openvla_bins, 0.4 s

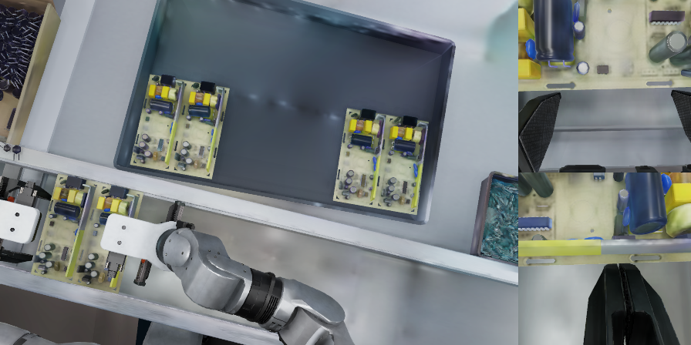R -180 95 810, -60 -6 80, 25 -96 12, 0. L -326 84 810, 45 27 85, -23 96 -18, 82. Camera 851, 0 -18 -98

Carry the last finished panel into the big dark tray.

125 127 119 129 127 127 0 131 127 120 128 130 129 254
